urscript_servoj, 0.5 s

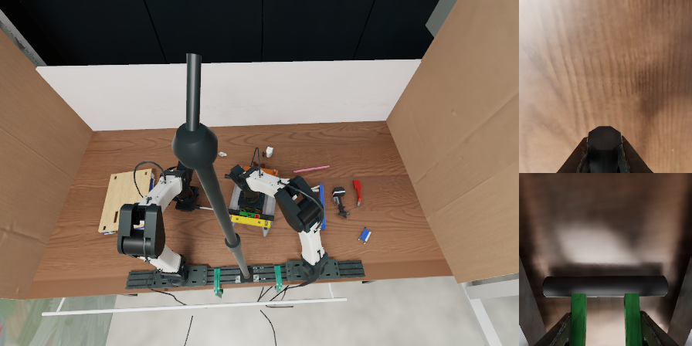R joints 39 112 75 -55 -4 52, 254 -26 38, -9 2 -100, -22 -98 0, 42. L joints -6 92 57 -53 0 -85, 270 221 66, 3 0 -100, 98 -20 3, 18. Camera -149 -35 1010, 51 -3 -86, -5 -100 0
servoj([0.6889, 1.9633, 1.3061, -0.9655, -0.0734, 0.9039]) # right
rq_move(142) # right
servoj([-0.1062, 1.6046, 0.9913, -0.9262, 0.0047, -1.4785]) # left
rq_move(208) # left

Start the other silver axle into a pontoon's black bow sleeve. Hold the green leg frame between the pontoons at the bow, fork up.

servoj([0.6889, 1.9633, 1.3061, -0.9637, -0.0739, 0.9061]) # right
rq_move(255) # right
servoj([-0.1064, 1.6183, 1.0056, -0.9314, 0.0046, -1.4678]) # left
rq_move(255) # left
